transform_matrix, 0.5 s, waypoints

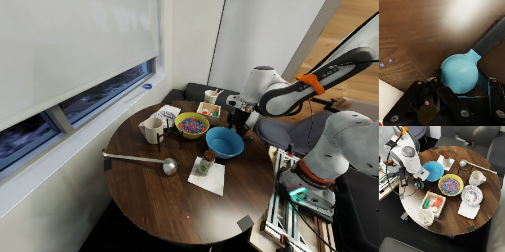R 364 -4 13, 0 0 -100, -83 56 0, 59. Camera 312 572 468, 38 -66 -65, -81 -57 12
matrix: -0.562 -0.827 0.003 0.364 -0.827 0.562 0.000 -0.004 -0.001 -0.003 -1.000 0.013; gripper: 0.059

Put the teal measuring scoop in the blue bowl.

matrix: -0.559 -0.829 -0.008 0.364 -0.829 0.560 -0.008 -0.006 0.011 0.002 -1.000 0.067; gripper: 0.019
